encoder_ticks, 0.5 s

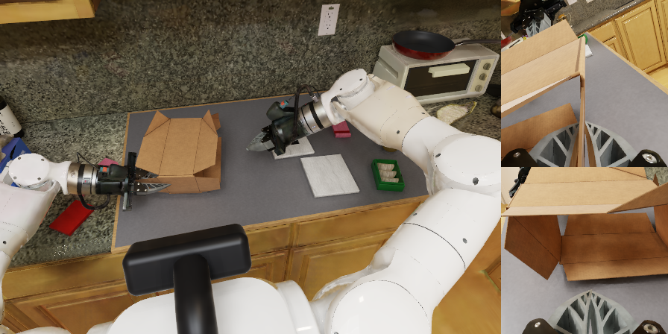R joints 27 -32 -35 -73 76 6 66, 513 -161 181, 20 81 -55, 97 -23 0, 0. L joints 36 -42 -41 -71 -43 -18 -80, 472 71 136, -3 -96 -29, -90 15 -42, 3. Camera -118 -31 735, 71 -14 -69, -19 -98 0
2359,1684,1647,1213,2912,2117,2794,0,2456,1566,1578,1246,1558,1838,1138,3

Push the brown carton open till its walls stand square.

2385,1733,1640,1147,2897,2146,2751,0,2453,1640,1626,1087,1479,2068,1149,0
